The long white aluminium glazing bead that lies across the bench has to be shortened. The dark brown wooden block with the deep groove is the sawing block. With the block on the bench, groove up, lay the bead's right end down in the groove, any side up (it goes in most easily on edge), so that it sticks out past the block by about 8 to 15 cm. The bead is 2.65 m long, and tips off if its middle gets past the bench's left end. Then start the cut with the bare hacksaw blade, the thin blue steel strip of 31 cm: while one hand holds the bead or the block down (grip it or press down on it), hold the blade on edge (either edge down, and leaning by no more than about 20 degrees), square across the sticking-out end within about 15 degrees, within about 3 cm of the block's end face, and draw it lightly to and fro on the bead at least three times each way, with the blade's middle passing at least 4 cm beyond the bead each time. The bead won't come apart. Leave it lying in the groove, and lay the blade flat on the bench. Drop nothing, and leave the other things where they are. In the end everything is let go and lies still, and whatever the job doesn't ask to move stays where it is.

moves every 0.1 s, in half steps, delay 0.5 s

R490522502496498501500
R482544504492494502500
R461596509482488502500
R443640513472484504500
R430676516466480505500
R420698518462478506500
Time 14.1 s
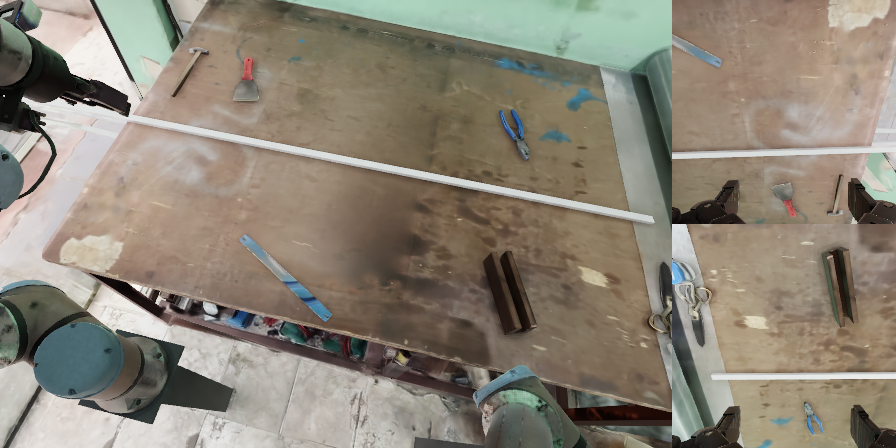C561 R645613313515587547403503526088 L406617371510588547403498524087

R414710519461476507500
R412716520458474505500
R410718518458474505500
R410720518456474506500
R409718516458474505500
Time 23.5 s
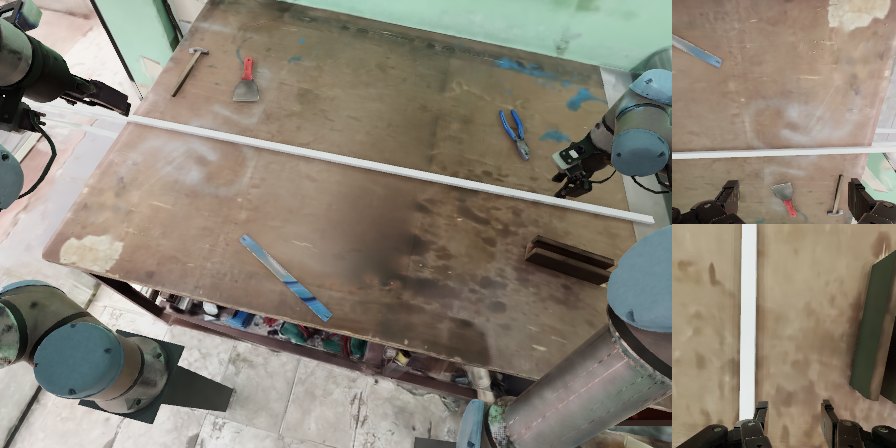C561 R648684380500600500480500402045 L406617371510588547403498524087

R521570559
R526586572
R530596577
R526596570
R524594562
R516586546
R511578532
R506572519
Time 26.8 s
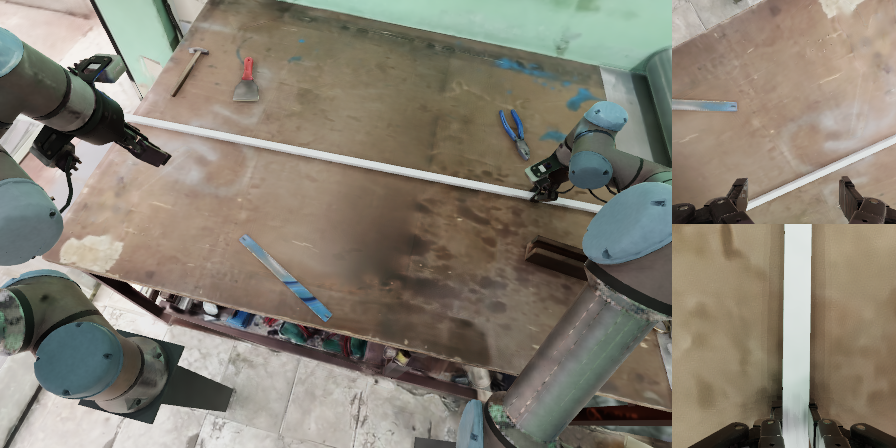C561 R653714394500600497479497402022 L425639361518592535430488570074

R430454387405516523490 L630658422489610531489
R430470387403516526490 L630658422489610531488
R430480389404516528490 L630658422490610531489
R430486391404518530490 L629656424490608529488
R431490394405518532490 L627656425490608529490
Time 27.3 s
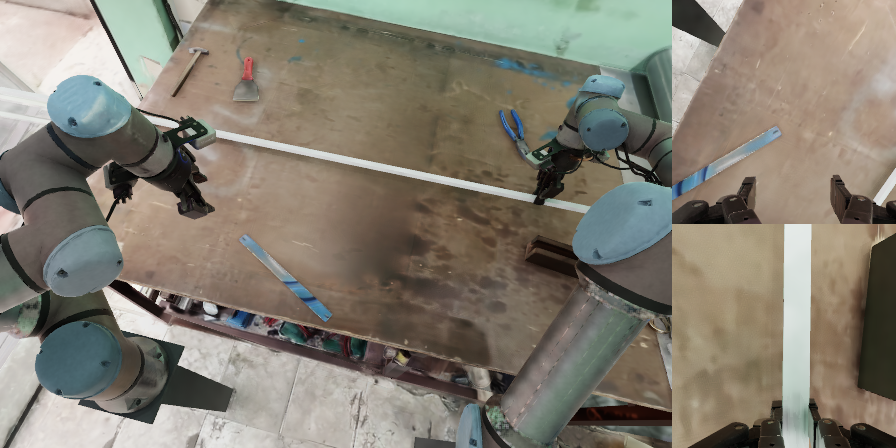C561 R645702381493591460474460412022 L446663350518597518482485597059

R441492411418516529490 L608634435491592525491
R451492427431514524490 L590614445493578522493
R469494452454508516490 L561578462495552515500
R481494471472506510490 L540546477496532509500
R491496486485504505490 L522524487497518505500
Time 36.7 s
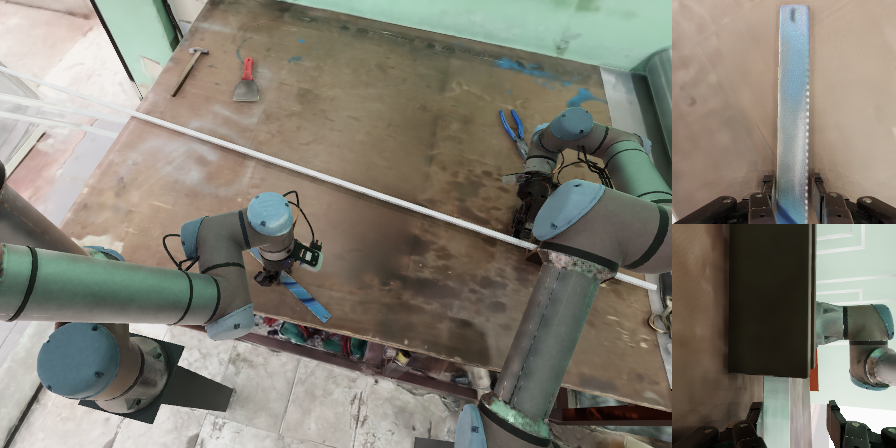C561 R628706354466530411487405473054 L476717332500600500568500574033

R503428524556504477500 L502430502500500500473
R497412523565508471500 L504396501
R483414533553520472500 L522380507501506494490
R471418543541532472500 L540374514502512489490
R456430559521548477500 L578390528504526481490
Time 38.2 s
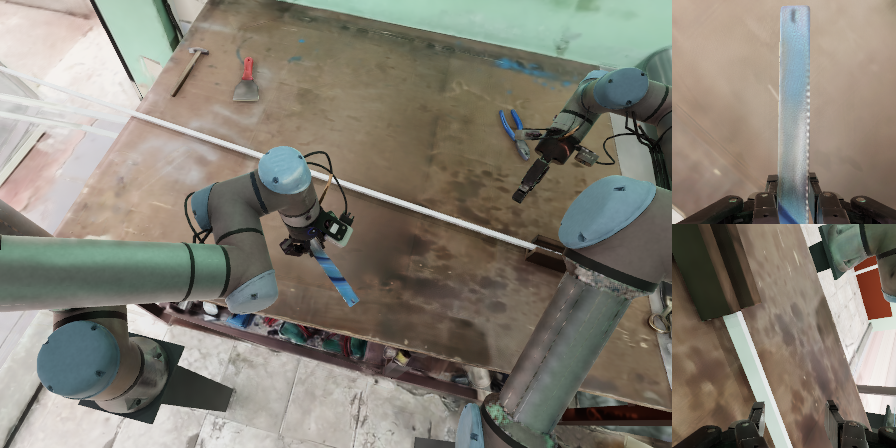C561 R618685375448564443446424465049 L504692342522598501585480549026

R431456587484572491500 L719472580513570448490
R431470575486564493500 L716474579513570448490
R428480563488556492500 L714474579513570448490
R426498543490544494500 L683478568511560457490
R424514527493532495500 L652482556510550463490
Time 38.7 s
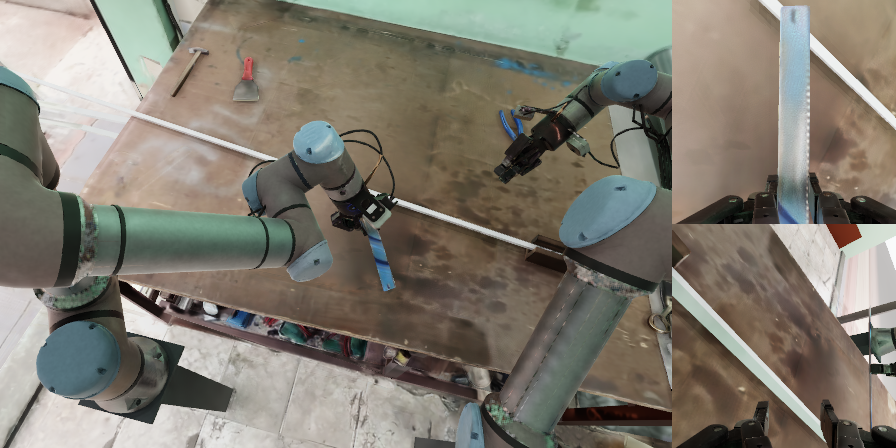C561 R608679388432563461434425496044 L537687354547588493588455514026

R422532509495520497500 L603488538506534474490
R420544498498512498500 L563494525505520485490
R431544493500506500500 L534498515502510491490
R441540491 L516500509501504496490
R459526493 L507502505
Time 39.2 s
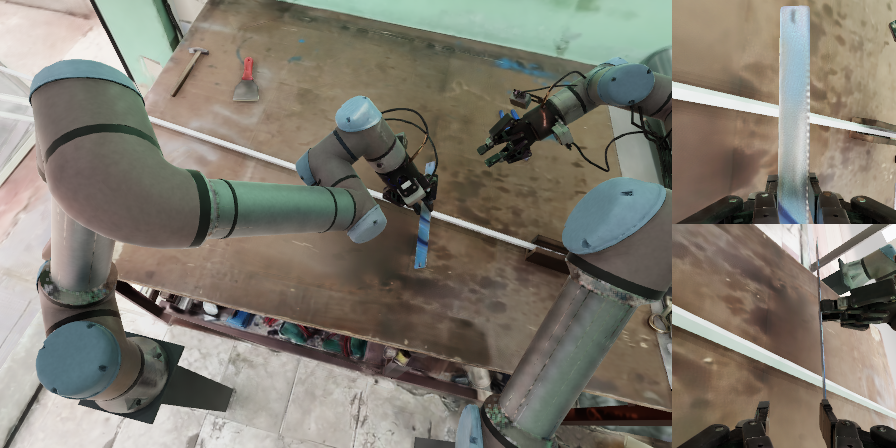C561 R598676398426563479433429521043 L568683364563575479573434482026

R474516495 L503502503
R485506497
R491502498
R494498499
R496498499
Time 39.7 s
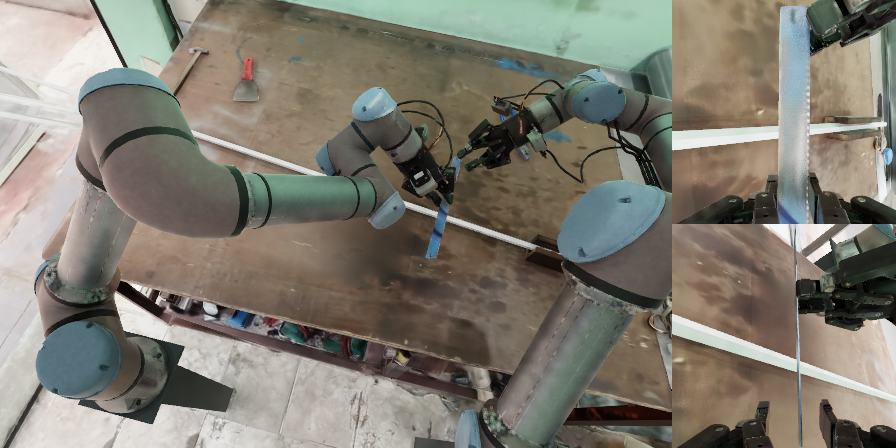C561 R588682398425563482434429526043 L575682367566571475566430475026

R498498498
R498498500
hold
hold
hold
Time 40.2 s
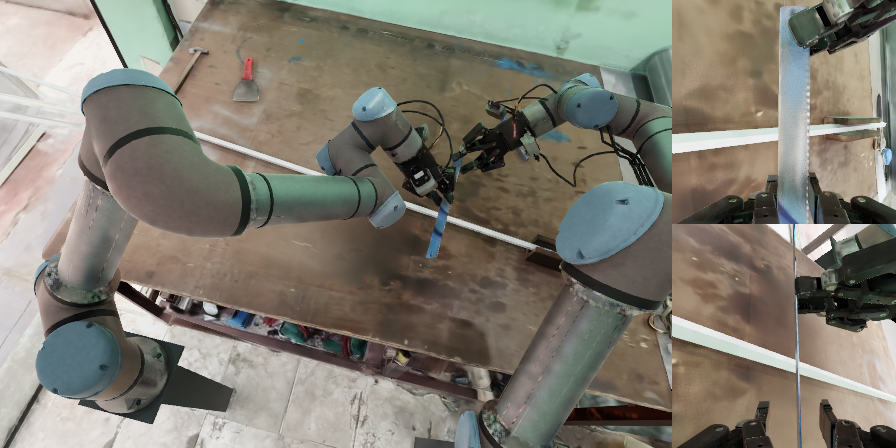C561 R586684397425563482434429526043 L576682368566571475566429474026

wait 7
R500502500500500500460
R500504502500500500460
R500504500500500500460
R500504500
R500502500500500500468
R500502498500500500483
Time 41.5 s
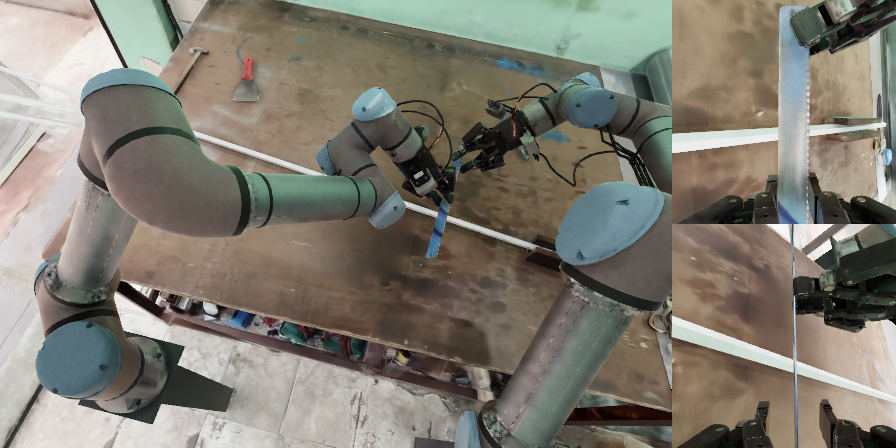C561 R586683397425563482434429525043 L575682368566571475566429475026

L500500500500502500523
L500500500500502500523
L493490504500502500523
L485480505500500500523
R545500492496500491498 L472466512498496500520
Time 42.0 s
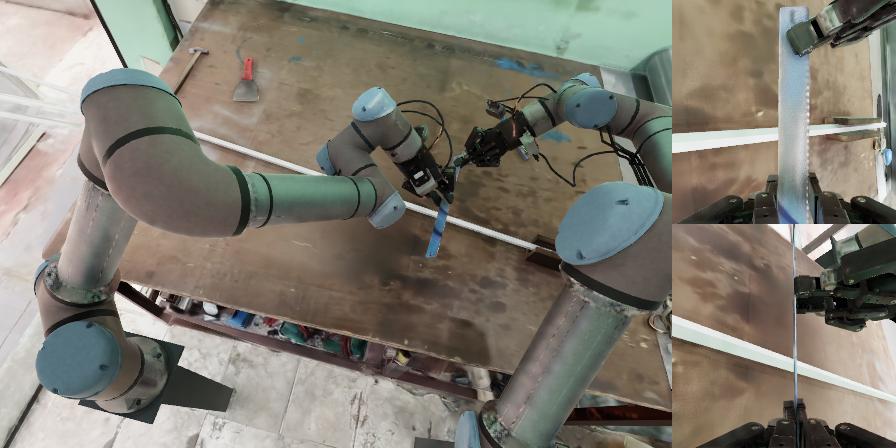C561 R586683398425564482434429525004 L575682368566571475566429475026

R593500485492500483498 L459454519497494503500
R644500476490500474498 L471470517486478509500
R682500470486500466498 L489486513475462516500
R703500465485500462498 L516514507463444525500
R715502462485500460498 L537536502454430531500
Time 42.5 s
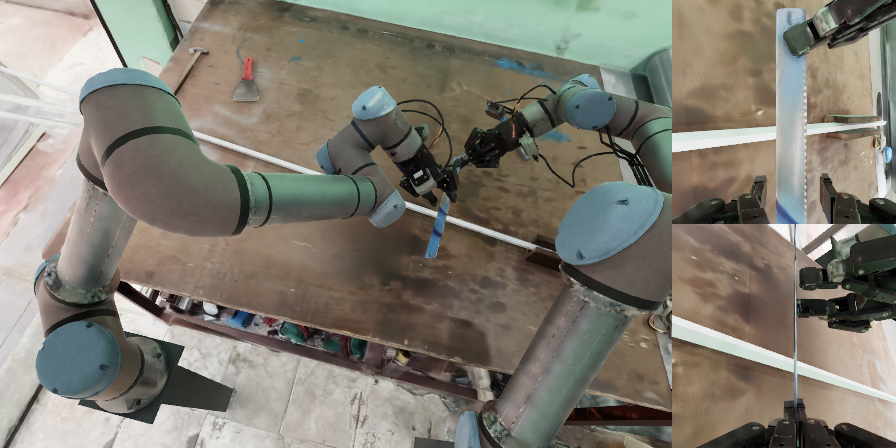C561 R586684397425564482434429525003 L575681368566571474566429474049

R721504461485500458498 L556548496448422534500
R723504462485500458498 L567562495445416537500
R725504462485500458498 L570566494445414537500
R725502462483502459498 L572568492443412539500
R727502460483502459498 L572568492443412539500
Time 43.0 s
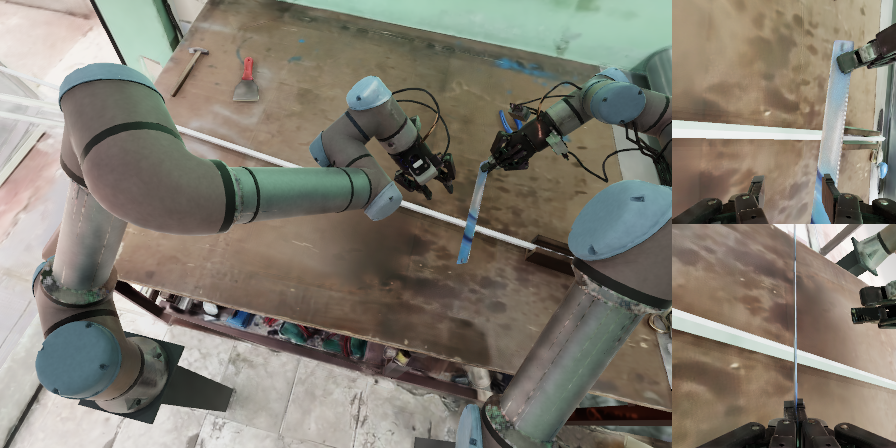C561 R610684393436573478424442529003 L573678370565573477574433494050

R727502460483502459498 L572568492443412539500
R727502460485500458498 L572568492443412539500
R727502460485500458498 L572570490443412537500
R725504460485500458498 L568570491448420534500
R721504461485500458498 L565570489454428531500
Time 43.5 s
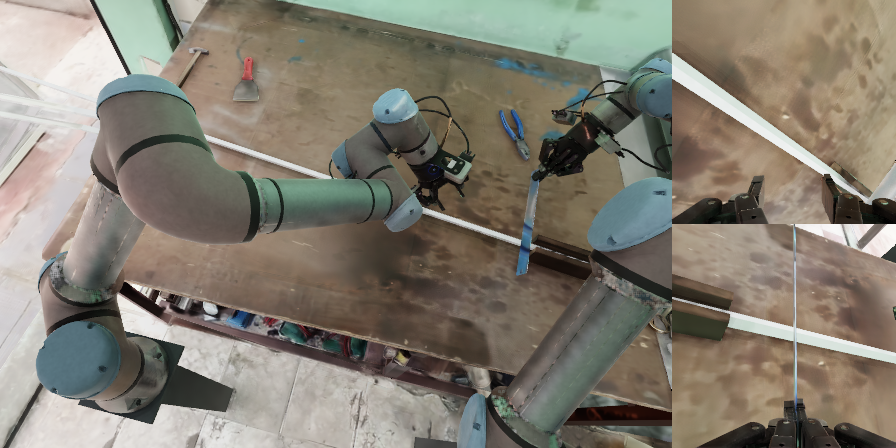C561 R643685387453583471413462533003 L583687369559579482576453545050

R701518463486500464498 L559572489464444524500
R678530464487500470498 L555572488472456521500
R639552471491500477498 L548574485483472514500
R607570474495500485498 L544574486490482508500
R574572481496500491498 L534564486495490505500
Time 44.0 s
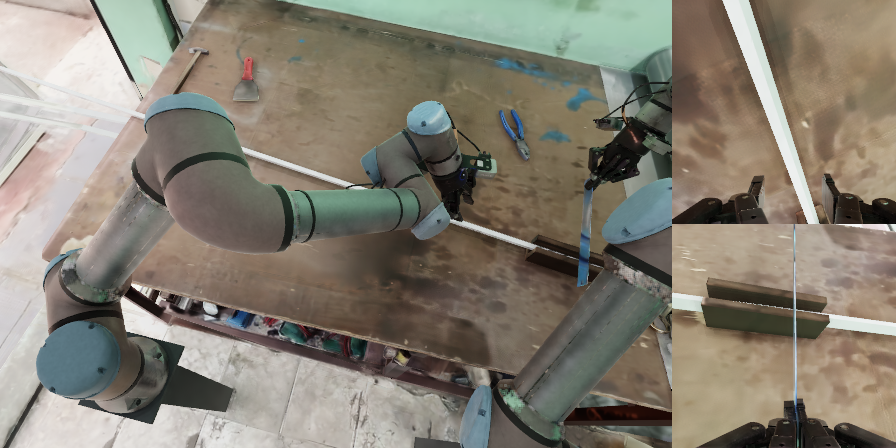C561 R677686381472589464408485535003 L594696368551584483553485584050

R550566487 L528556490497494503500
R530550489 L519538492
R517532494 L511526495
R509518496 L505516497
R506510499 L504510499
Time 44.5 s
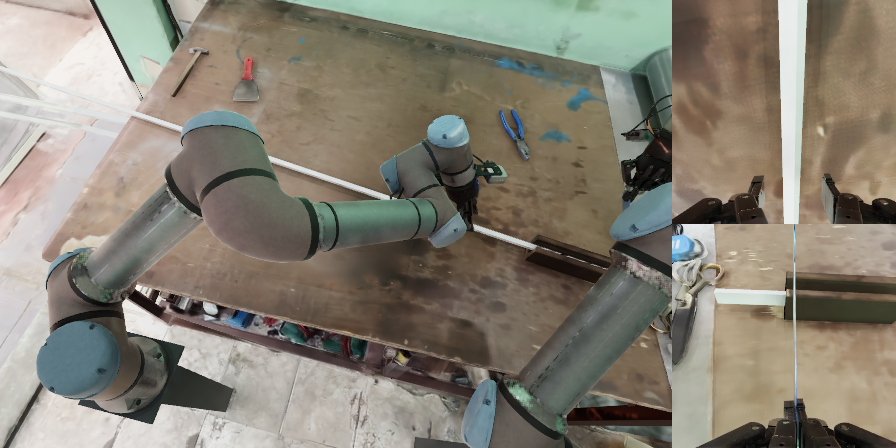C561 R700692377484590459407499536003 L601706366547586482537499593050

R504506499 L502508500
R502504500 L502506500
hold
hold
hold
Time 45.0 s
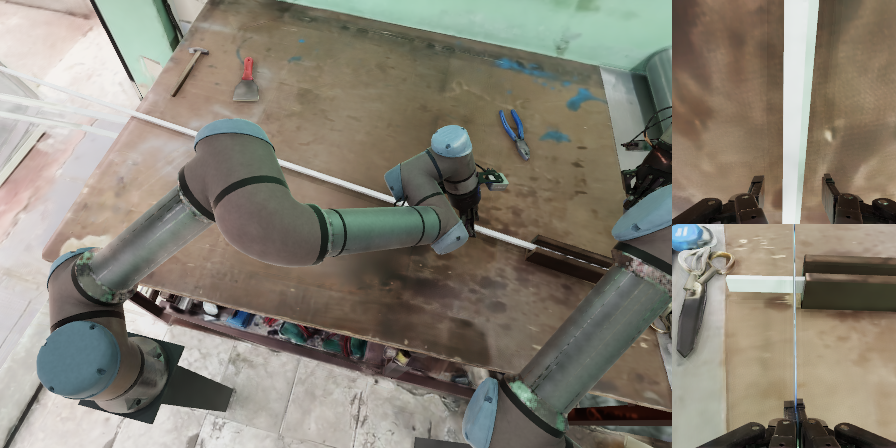C561 R703698376485590459407500536003 L603711365547586482536500593050

hold
hold
hold
R500502502 L498498500500502500460
R501506504502500500498 L498496500500502500460
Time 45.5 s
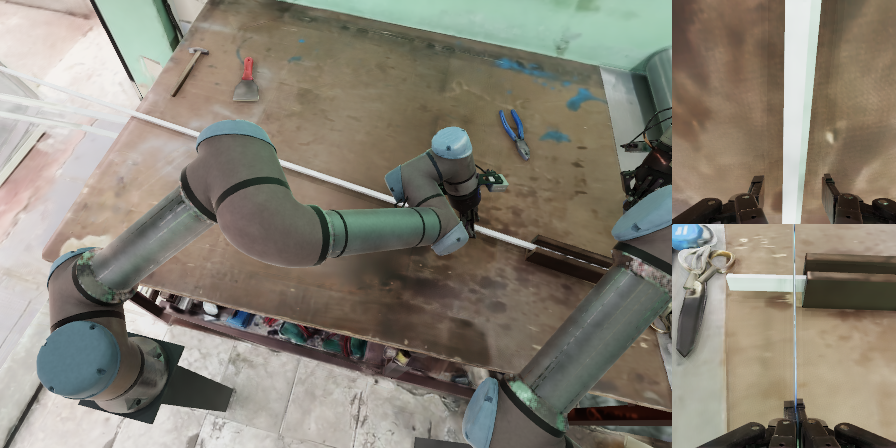C561 R703698376484590459407500536003 L604712365547587482536500593050

R504516507504502499498 L498496500500502500460
R505524511 L498496500
R503532514506502499498 L498496500500500500463
R503536514506502499498 L498496502500500500478
R503532514506500499498 L498498502500500500481
R502528510 L498500502500500500481
R497520495506500499498 L500500500500500500481
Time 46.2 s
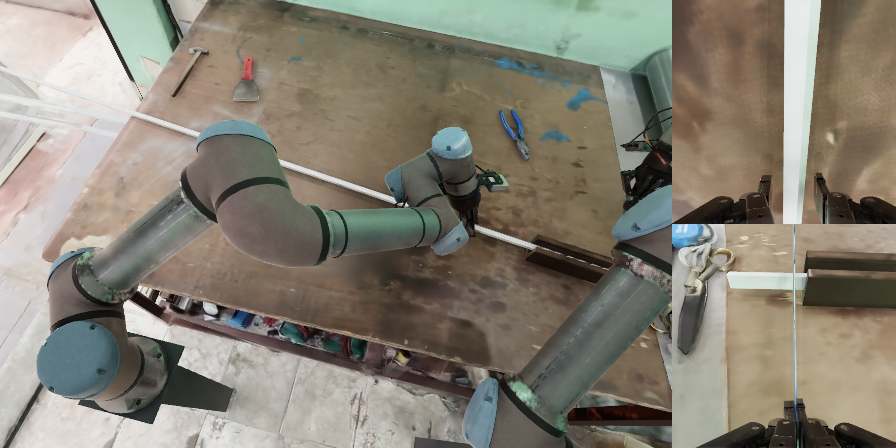C561 R704699376485590460407500536003 L603712365546587481537501593021

R491514479
R478508446506500499498
R467498417507500496498
R454498387509500496498
R445498365509500496498
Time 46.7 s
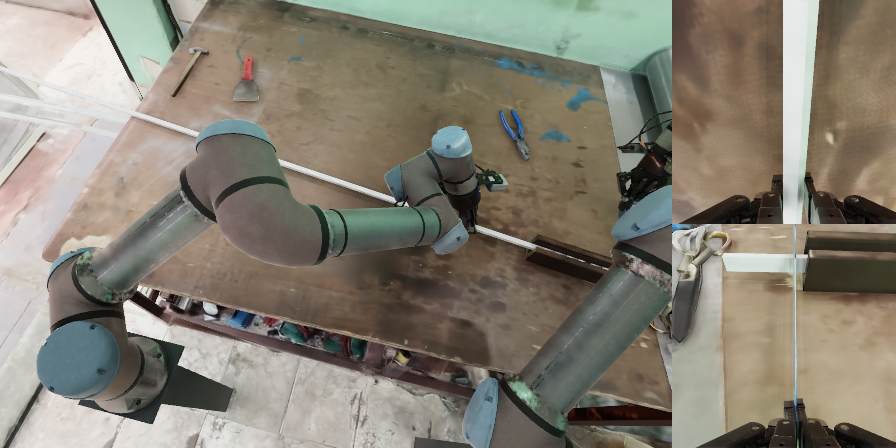C561 R704704378485591462407500536003 L603711365546587481537501593018

R441498357511500495498
R441498355511500495498
R450498378511500495498
R457500401511500495498
R476500446509500496498
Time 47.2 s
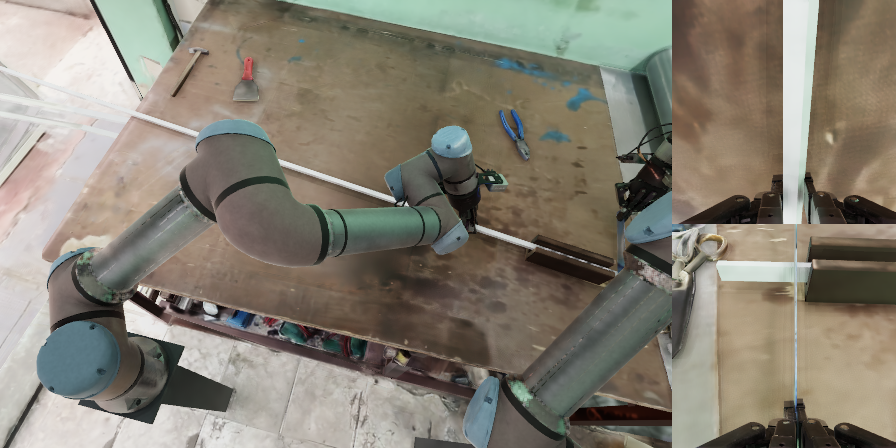C561 R700705368487593465407500536003 L603711365546587481537501593018

R491500486510500498498
R512500536510500498498
R527500576512500497498
R543498611511500495498
R551500638511500495498
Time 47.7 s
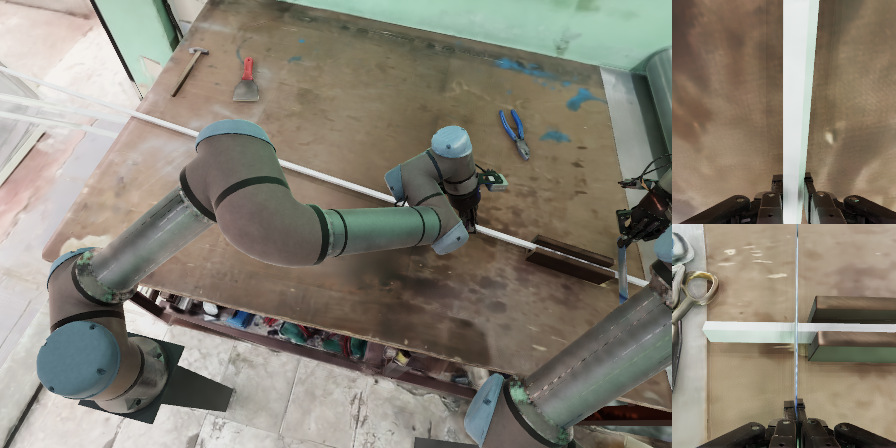C561 R693705349489595471407500536003 L603711365546587481537501593018

R553500644509500496498
R553500646509500496498
R542502622510500498498
R532502599508500498498
R521502567506500499498
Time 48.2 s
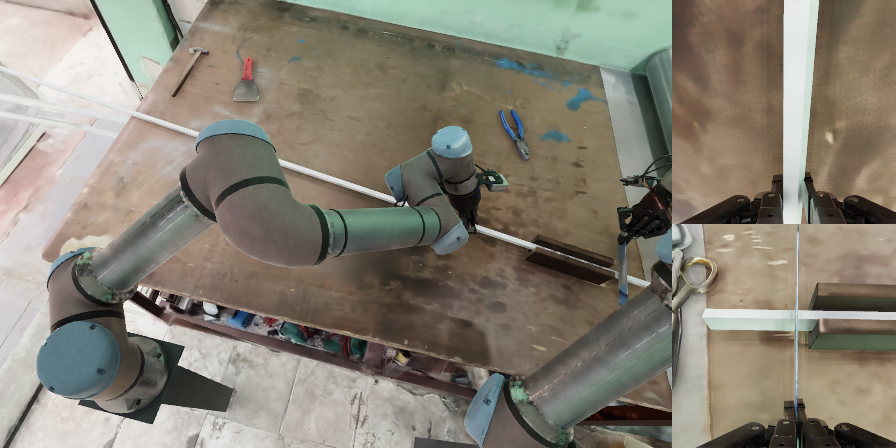C561 R697704358491597476407500536003 L603711365546587481537500593018

R511502541
R505502521
R500500510
R497500505
R497500503
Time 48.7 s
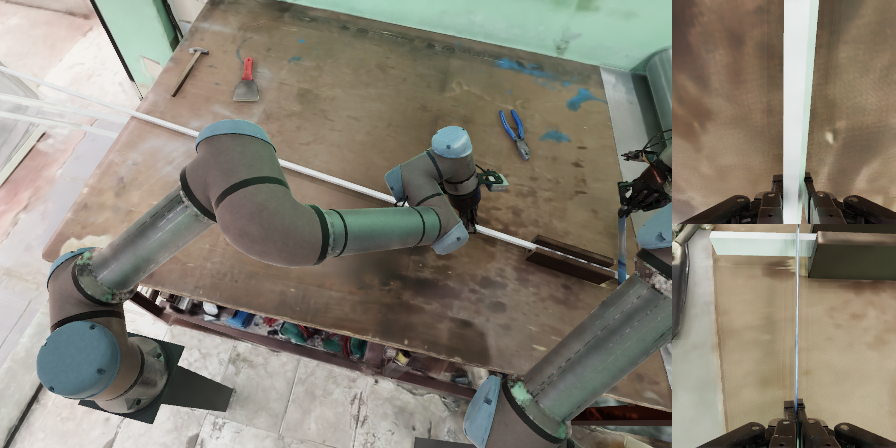C561 R704705377492598481407500536003 L603711365546587481537500593018

hold
hold
R493500489502500500498
R490500475
R479500443505500497498
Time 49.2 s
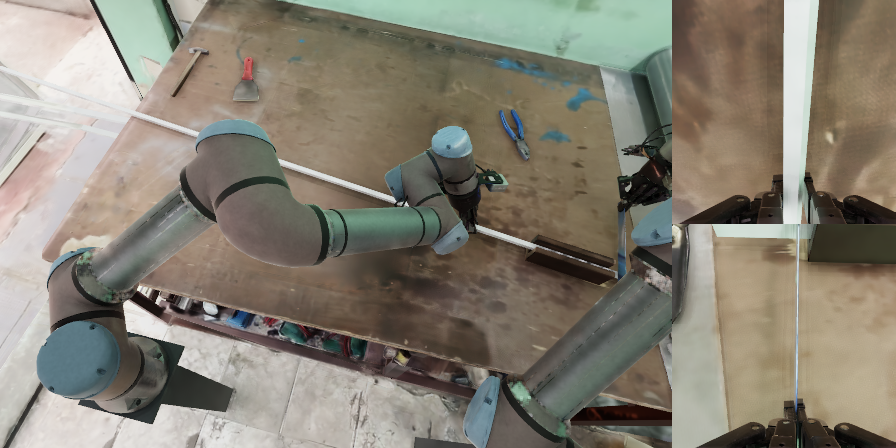C561 R705705379493598481407500536003 L603711365546587481537500593018

R469496415507500496498
R460496384509500496498
R449498362509500496498
R447498354511500495498
R445498355511500495498
R454498377511500495498
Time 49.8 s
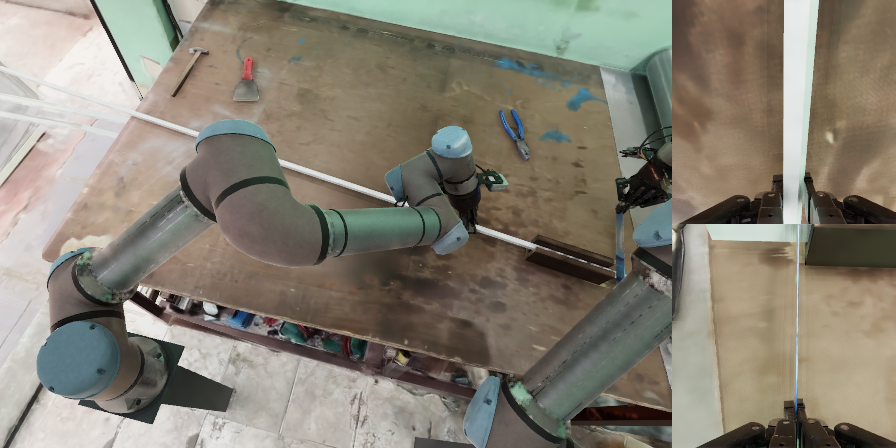C561 R703705376493598483407500536003 L603711365546587481537501593018

R464498402511500495498
R480498447509500496498
R497498484509500496498
R516498535509500496498 L500500500500500500484
R531498573511500495498 L500500500500500500487
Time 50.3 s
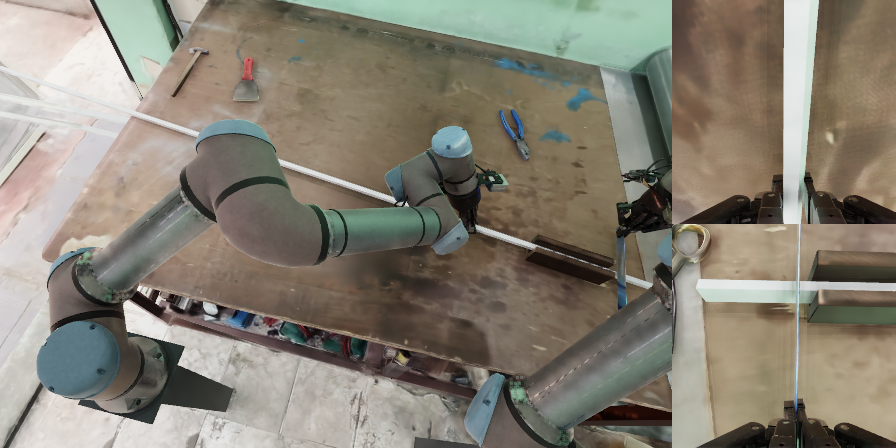C561 R695705356495599488407500536003 L603711365546587481537501593018

R545498611511500495498 L500500500500500500487
R553500636511500495498 L500500500500500500487
R557500645511500495498
R557500643509500496498
R547500621509500496498
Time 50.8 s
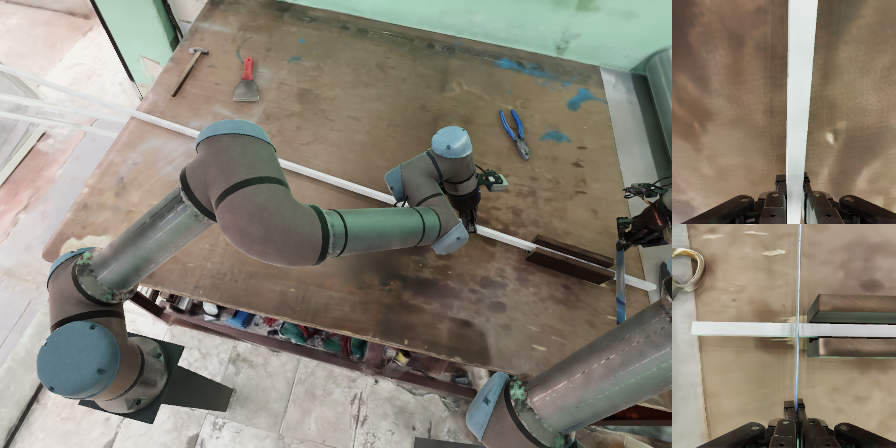C561 R694705352497600493407500536003 L603711365546587481537501593013

R538500598507500496498
R522500552507500496498
R507500515508500498498
R488500464508500498498
R473500426507500496498
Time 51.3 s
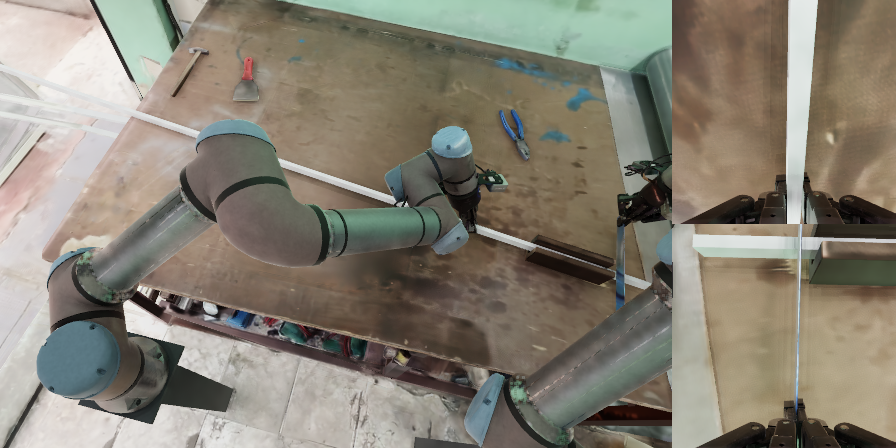C561 R702705372499600499407500536003 L603711365546587481537501593013

R461496388509500496498
R449496364509500496498
R445496356511500495498
R445498355511500495498
R454498379511500495498
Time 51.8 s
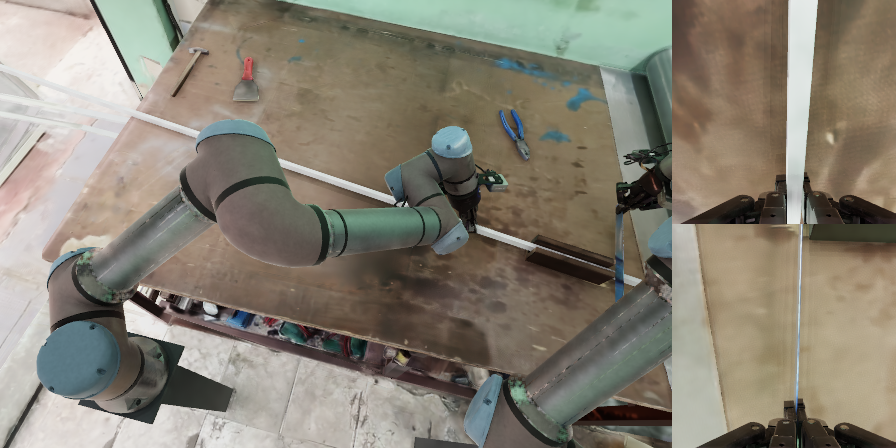C561 R703705376500600502407500536003 L603711365546587481537501593013

R464498402511500495498
R482498447509500496498
R497498484509500496498
R516498535509502496498
R531498573511502495498
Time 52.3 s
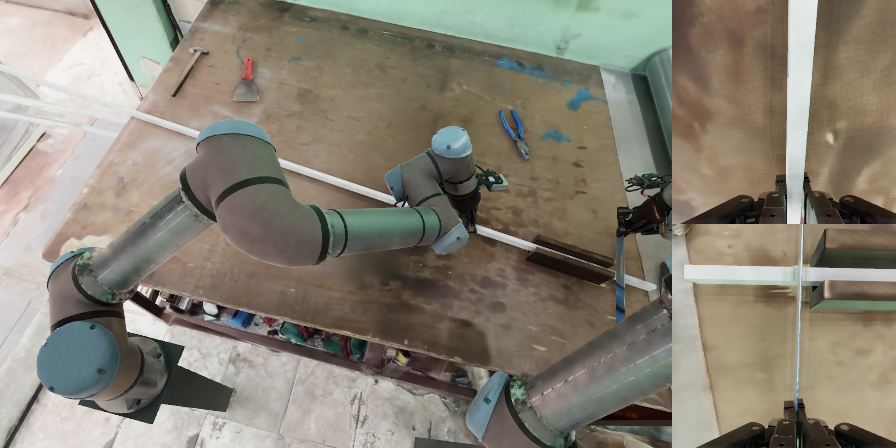C561 R696705357502600508407500536003 L603711365546587481537501593013

R545500611511502495498
R553500636511500495498
R557500643511500495498
R557500645509500496498
R547500621509500496498
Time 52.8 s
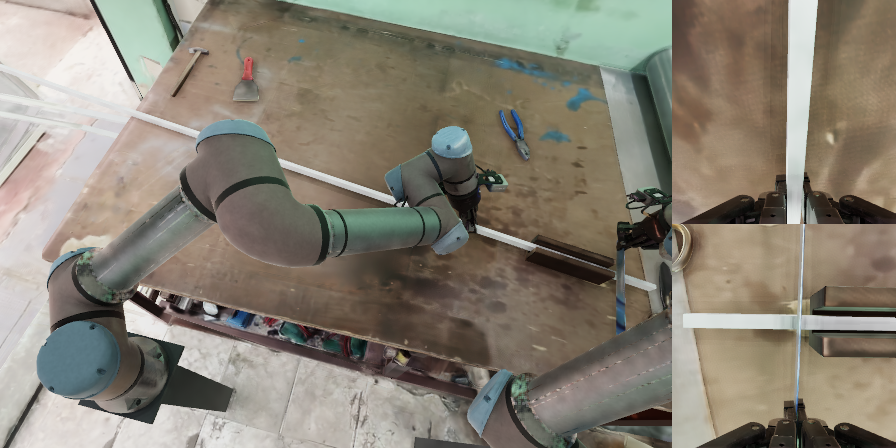C561 R694705353505599513407500536003 L603711365546587481537501593013

R538500598507500496498
R520500553507500496498
R505500515507500496498
R488498466507500496498
R473500426507500496498
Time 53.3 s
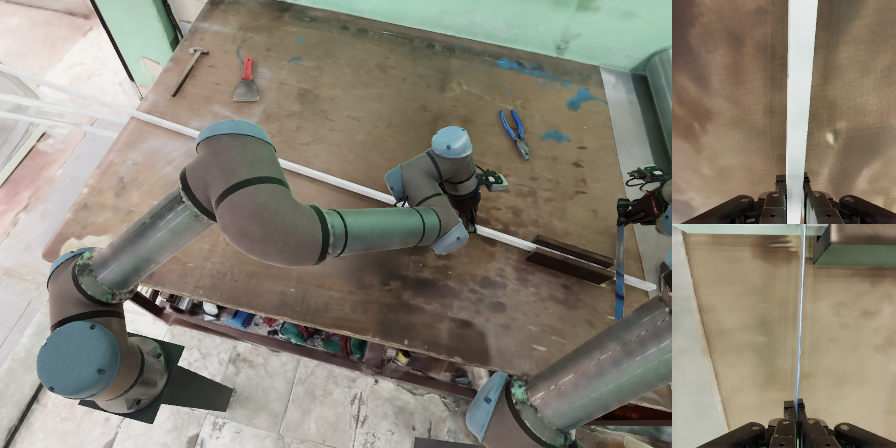C561 R702705373507598518407500536003 L603711365546587481537501593013

R461496388509500496498
R451496363509500496498
R447496356511500495498
R445496356511500495498
R454498379511500495498
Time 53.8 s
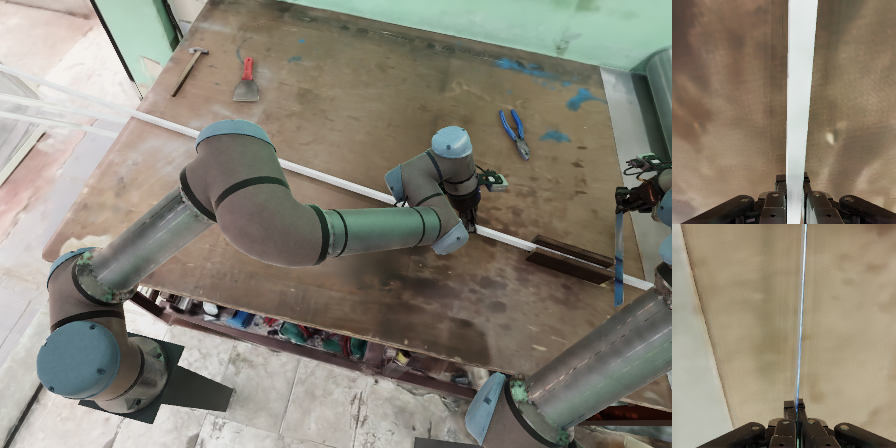C561 R703705377508597522407500536003 L603711365546587481537501593013

R462498402511500495498
R480498447509500496498
R495498485509500496498
R516498533509500496498
R531498573511500495498
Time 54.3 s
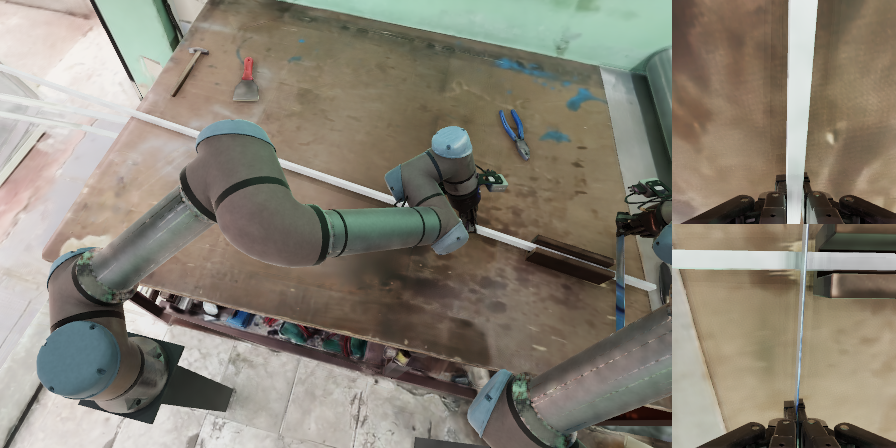C561 R696705357510596527407500536003 L603711365546587481537501593013

R545500609511500495498
R555498635511500495498
R557498645511500495498
R557498645509500496498
R548498623509500496498
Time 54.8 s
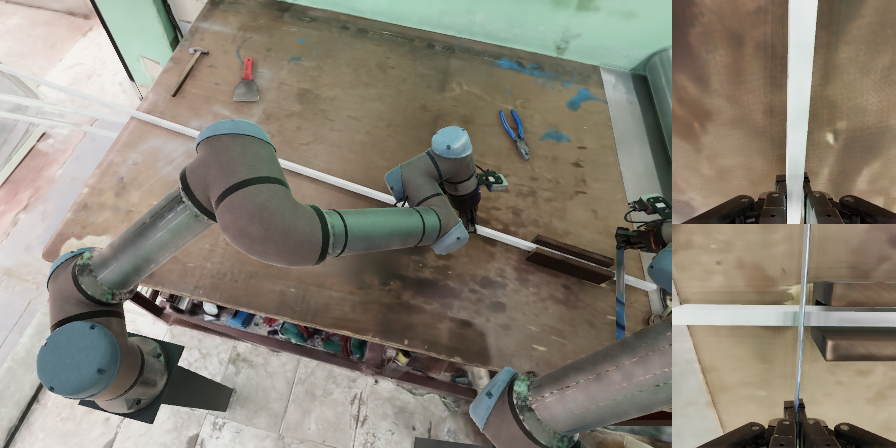C561 R695705354512594532407500536003 L603711365546587481537501593013

R538500598507500496498
R525500564505500497498
R515500540
R509500521
R507500511
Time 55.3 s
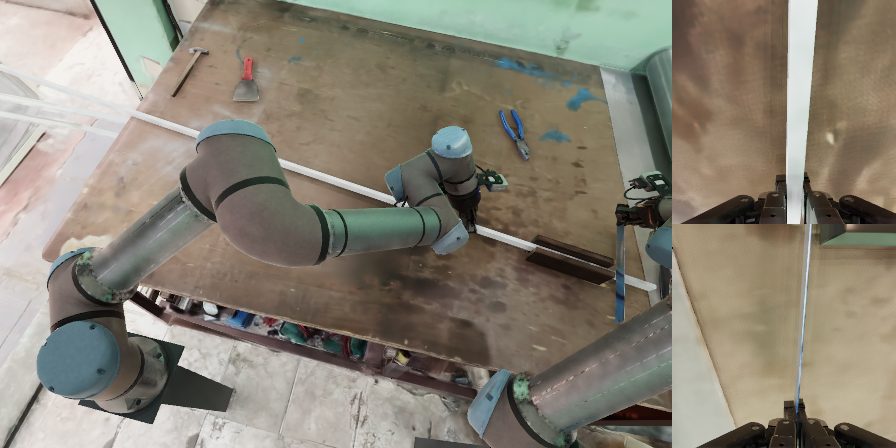C561 R703704374514592537407500536003 L603711365546587481537501593013

R503500503
R502498502
hold
hold
hold
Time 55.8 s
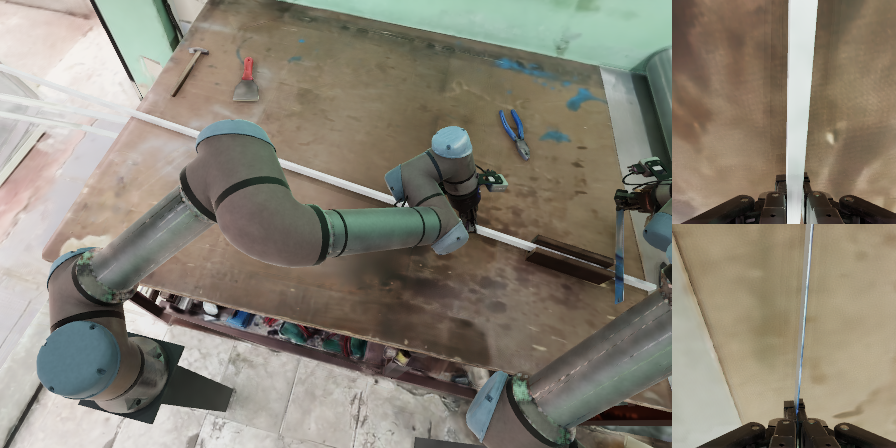C561 R705705382515591539407500536003 L603711365546587481537501593013

R502484502
R503470503
R504438507500502502498
R505408511502506502498
R502412510509522504498 L500500500500500500537
R501422504516536507498 L500500500500500500537
R497450497525556513498 L500500500500500500537
R495474489532572515498 L500500500500500500537
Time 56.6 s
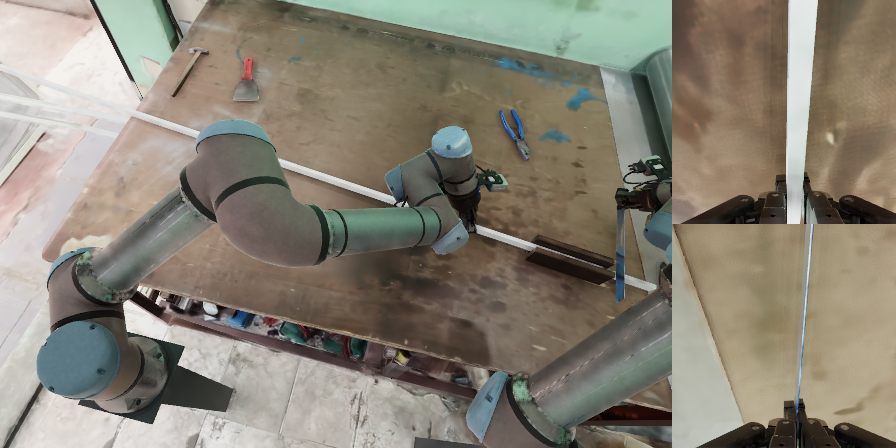C561 R706703383515591539407500536003 L603711365546587481537501593013

R494494481539584518498 L495488503500500500528
R493506477541592519498 L489478505500500500512
R492512475544594521498 L472450512
R490514475544596521498 L457426518
R490516475544596521498 L434396527
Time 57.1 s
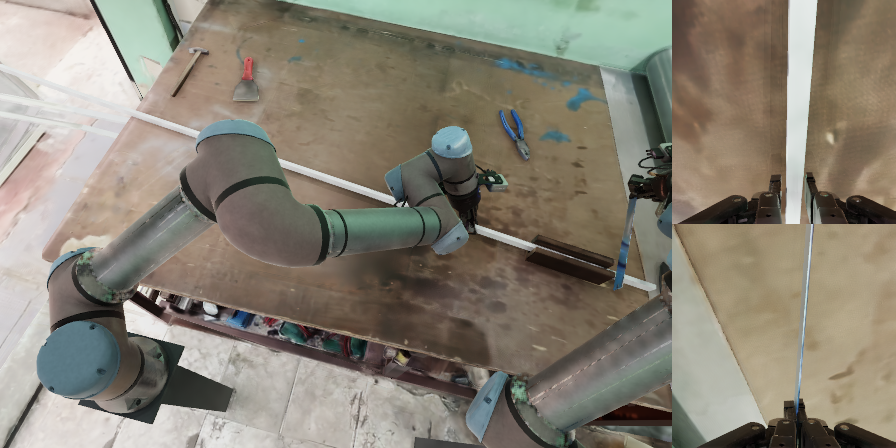C561 R706692383519588543415494552003 L603711365546587481537501593037

R490516474544598521498 L417374533
R490522474544594521498 L399352541
R490524474542592521498 L385338546
R491530477539582518498 L395354542
R493536479534572515498 L407374535
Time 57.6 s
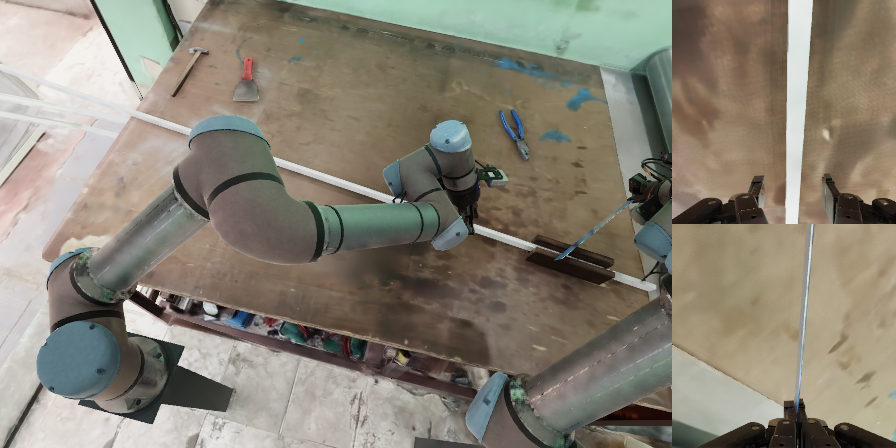C561 R706693380534581549450472582003 L600705366546587481537500593050

R494546483525558513498 L434414525
R495554487521546510498 L458446515
R496564491514530507498 L475472508
R496570493507518505498 L487486505
R497576495505510503498 L492494502
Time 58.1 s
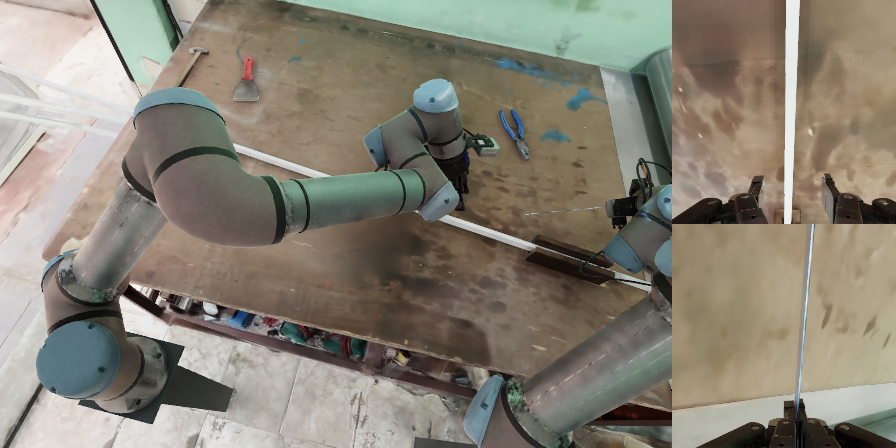C561 R705696377548574546495450586003 L585683372546587481537500593050

R497578497 L494498501
R497568497
R498558498
R498540498
R498526498
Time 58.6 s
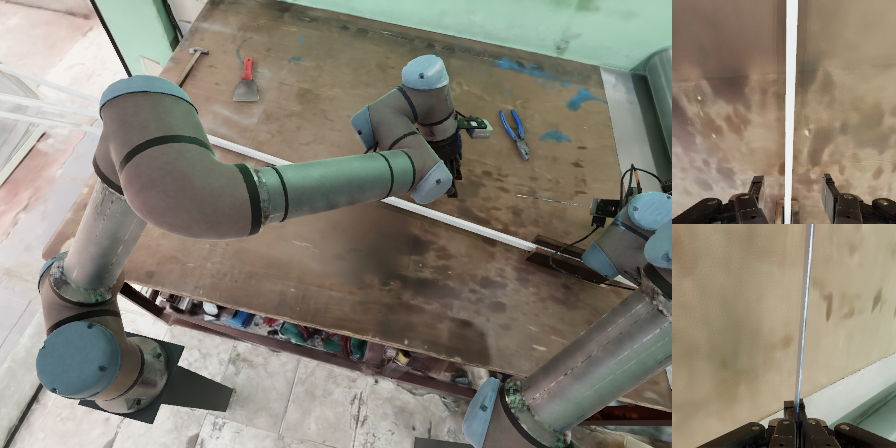C561 R704704375554573542513443581003 L580676374546587481537500593050

R498516498
R498508498
R498504498
hold
hold
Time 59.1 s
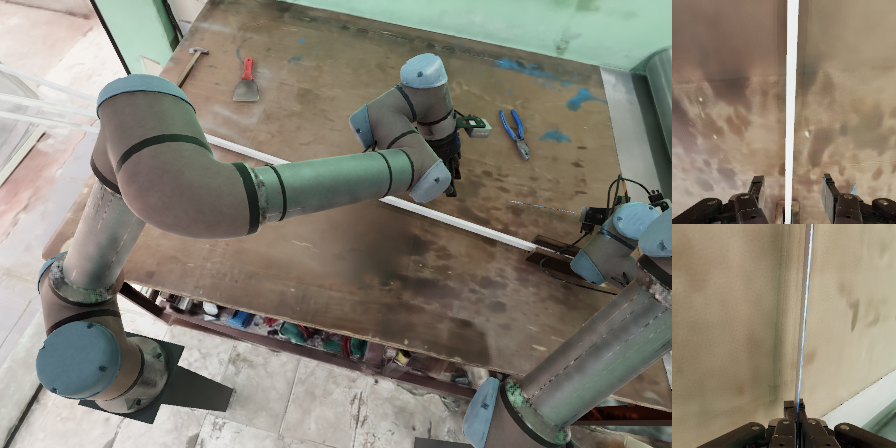C561 R704713375554573542514442580003 L580676374546587481537501593050

hold
hold
R500496502500500500514
R501496504500500500514
R502492502500500500514
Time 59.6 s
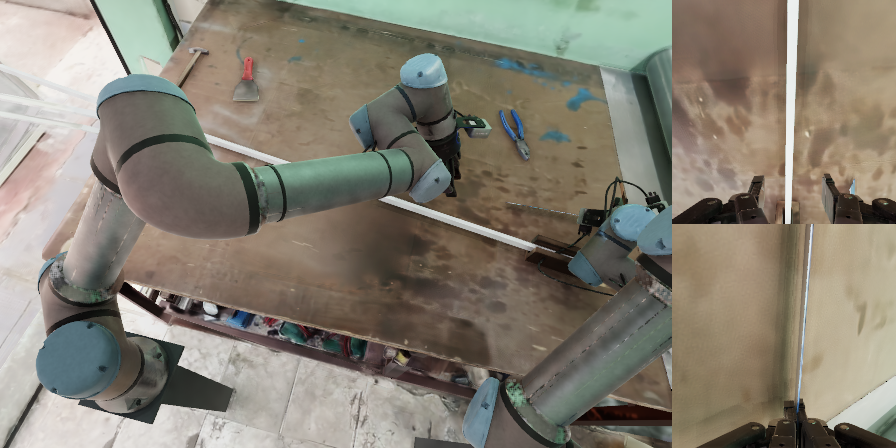C561 R704714375554573542514443581003 L580676374546587481537501593050

R502490500500500500514
R500482490500500500507
R497478478
R495444470500500500512
R496412464500500500512
R496366464500500500528
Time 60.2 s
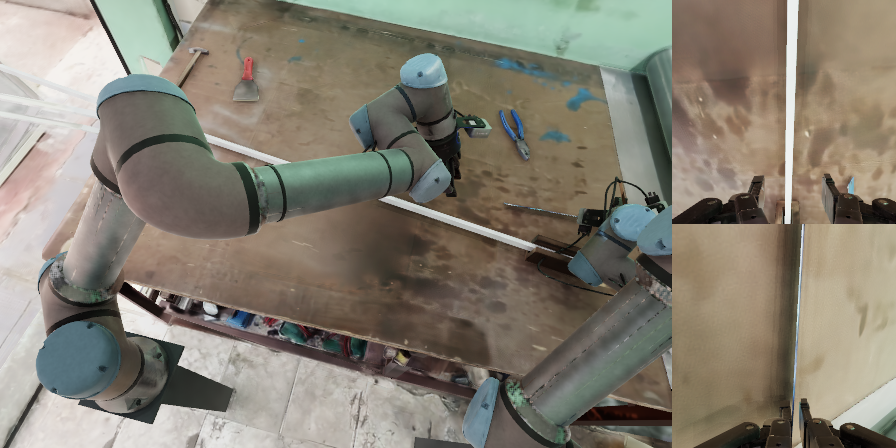C561 R704714375554573542515443581017 L580676374546587481537501593050

R494332464500500498528
R495340470500500498527
R496358474500500500522
R498400482500500500513
R499438488500500500506
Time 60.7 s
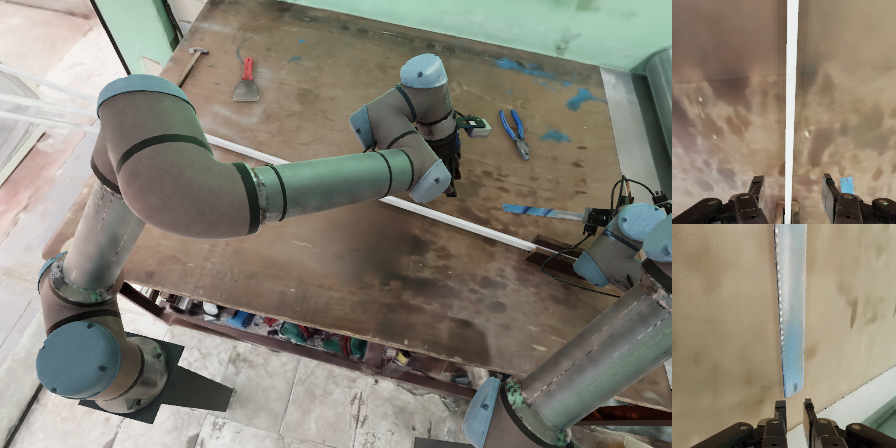C561 R703706371554573542515443581023 L580676374546587481537501593050

R501464494
R502482498
R502490500
R502494502
R502496502
